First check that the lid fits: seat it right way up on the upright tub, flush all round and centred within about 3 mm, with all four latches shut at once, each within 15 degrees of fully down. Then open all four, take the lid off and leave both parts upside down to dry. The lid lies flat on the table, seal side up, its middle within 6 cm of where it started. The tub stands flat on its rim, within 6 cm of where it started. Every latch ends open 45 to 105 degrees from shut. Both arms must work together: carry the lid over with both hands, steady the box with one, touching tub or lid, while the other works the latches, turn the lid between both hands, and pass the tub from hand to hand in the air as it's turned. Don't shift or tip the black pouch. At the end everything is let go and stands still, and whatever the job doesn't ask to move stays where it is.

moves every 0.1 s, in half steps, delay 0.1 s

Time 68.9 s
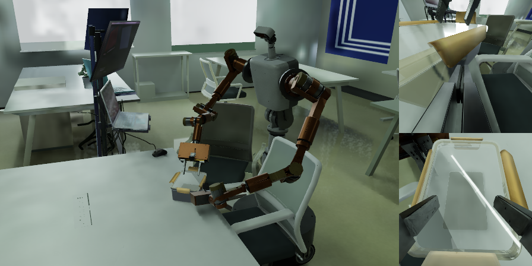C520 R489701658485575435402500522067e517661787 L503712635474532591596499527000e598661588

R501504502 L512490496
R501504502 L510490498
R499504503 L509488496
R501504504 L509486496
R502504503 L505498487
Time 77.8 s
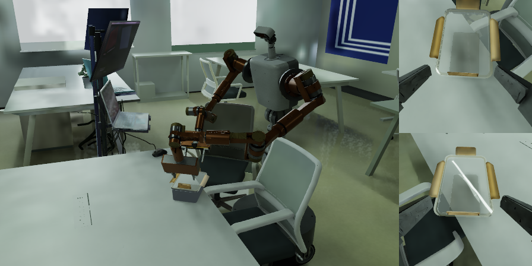C520 R492689671484571431402499522084e517669798 L483689627511582556598501480083e559629590

R501500504 L499498503496504501500
R501496504 L500498500497504499500
R501498502493532469500 L500498500493464476500
R500500500487564439500 L498500501487424453500
R503502501483572429500 L500502500485416447500
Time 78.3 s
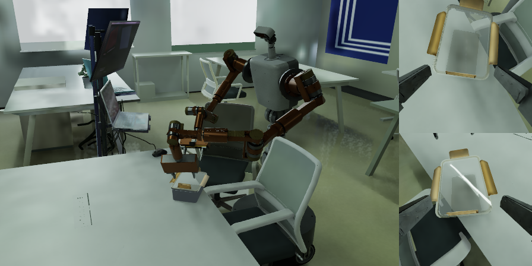C520 R490688672483570431413522544084e522670797 L483689628513584553598481505083e557628591

R506500498483572429500e547506484 L500500500488416448500
R504502499484572428500e537502487 L500498500488414448500
R502500499484572431500 L500500500485414447500
R503500501483572429500 L500500500485416447500
R506502498483572427500e534498486 L499500498487416446500
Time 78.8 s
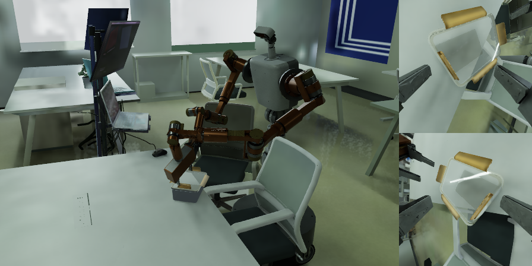C520 R491688672483571431490568572084e535671792 L483689628514584553543447573083e557627590

R503502501484572428500e502500499 L499500498488416448500
R500498500484572431500 L500500500486414449500
R500500500484572431500 L500500500485414447500
R500500500484572431500e492502503 L500498500487414446500
R502500499483572429500e489502505 L500500500487414446500
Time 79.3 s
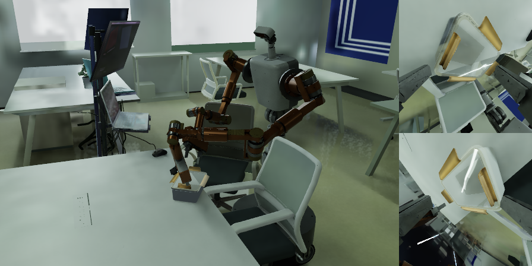C520 R491689672484571431571557542084e539671790 L483689628513584553459456580083e557626590

R500500500484570431500 L499500498485416447500
R498500501484570431500 L500500500486416449500
R497502502484572428500e500500500 L500498500486414449500
R502502499491540460500e496500501 L499500498492454471500
R500500500498508494500 L499500498498492494500
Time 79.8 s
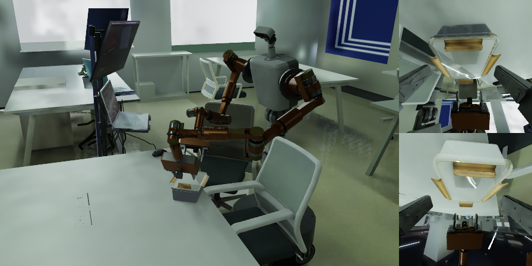C520 R491688672484570431598502479084e540671790 L483689628513584553404498526083e557625589

hold
hold
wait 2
R502512499 L500512500
R503524498500504500500 L499522498
R506526498 L499526498
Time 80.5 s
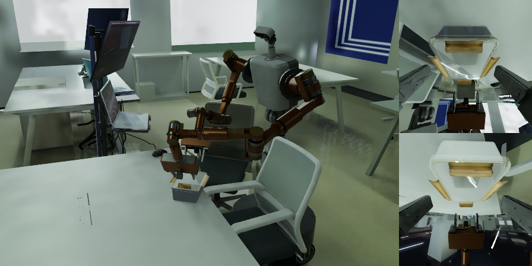C520 R491689671484570431597501477084e540671791 L482690628513584553403500524083e557625589

R507528500 L499528498
R506528498502502499500 L499528498502500499500
R506522498 L499520498
R502522499 L500522500
R500526500 L500526500
